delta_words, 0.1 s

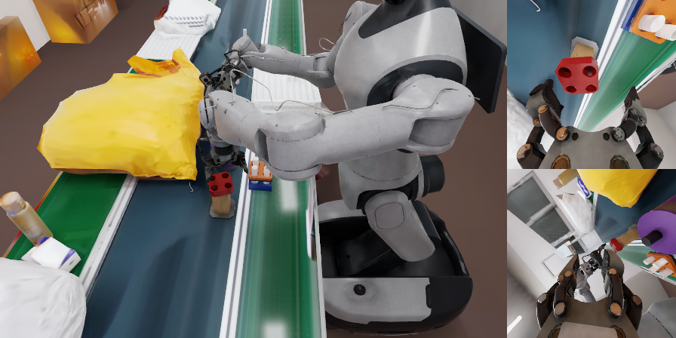R -149 657 954, -53 36 -77, 56 83 0, 41. L -82 751 684, 2 100 -2, 98 -1 21, 115. Camera 919, 0 73 69, 100 0 0

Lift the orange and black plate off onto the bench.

R left 3 up 2 away 3 tipaway 0 open 1 L right 36 up 16 away 41 tipaway 1 cw 5 open 3
